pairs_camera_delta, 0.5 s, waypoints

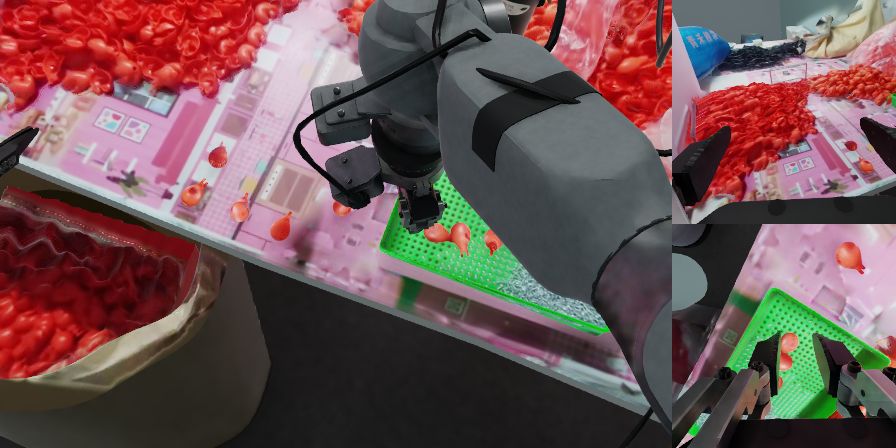R 76 -9 958, 7 37 93, -21 -90 37, 29. L -308 -117 881, 62 -59 51, 77 59 -25, 100. Camera 959, 0 -36 -93

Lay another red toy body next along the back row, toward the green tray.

R: position x=+20 y=+7 z=+4 rotation rx=+6.6 ry=+12.0 rz=+15.0 grip=+1
